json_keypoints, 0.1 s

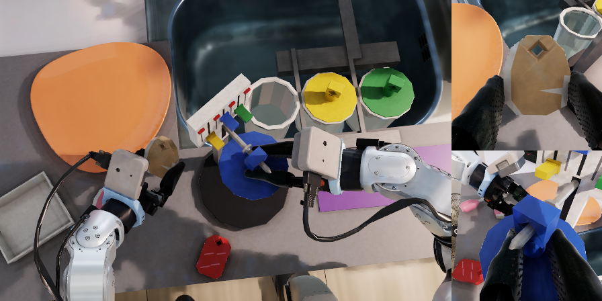R 291 -38 197, 40 85 -35, 91 -42 1, 19. L 356 94 91, 62 -60 -51, -65 -76 9, 52. Camera 163 45 803, 25 -7 -97, -28 -96 0
{"right": {"points": [242.8, -139.0, 239.3, 272.9, -29.2, 196.5, 308.5, -45.8, 197.1]}, "left": {"points": [281.3, 165.8, 152.5, 332.6, 67.2, 94.8, 379.2, 121.5, 88.1]}}

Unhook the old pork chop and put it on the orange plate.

{"right": {"points": [242.6, -139.2, 239.3, 277.7, -31.8, 196.5, 303.0, -43.5, 196.9]}, "left": {"points": [302.5, 174.0, 161.2, 358.5, 90.9, 88.5, 392.7, 141.0, 83.0]}}
